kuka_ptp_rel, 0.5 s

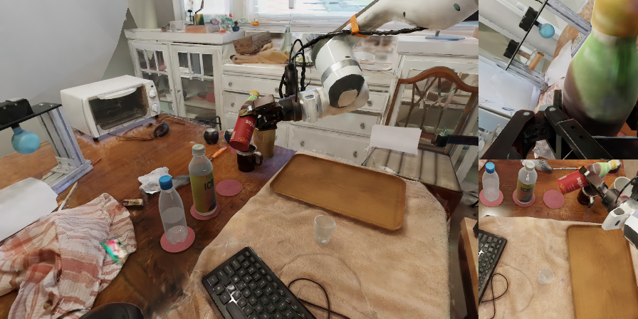R joints -42 28 26 -113 108 133 92, 737 -72 235, 82 53 -19, 15 -53 -83, 57. Camera 378 525 532, 45 -72 -53, -85 -52 -2

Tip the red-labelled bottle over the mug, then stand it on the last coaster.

PTP_REL {A1 0.76, A2 6.85, A3 0.22, A4 4.71, A5 -1.34, A6 0.46, A7 17.53}
GRIP(17.1)
